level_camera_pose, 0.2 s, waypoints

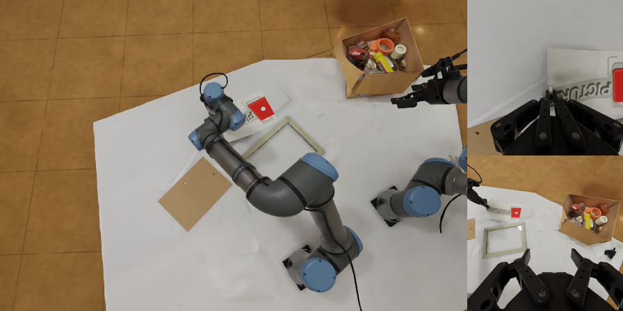R 577 841 450, -24 88 41, 85 -1 53, 88. L -83 1199 494, 0 100 0, 90 0 43, 9. Camera 1265, -1 96 27, 100 1 0
R644710362476588541585499553088 L479800373500600500590500543009

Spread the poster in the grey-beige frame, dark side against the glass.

L482782375500600501590500543000
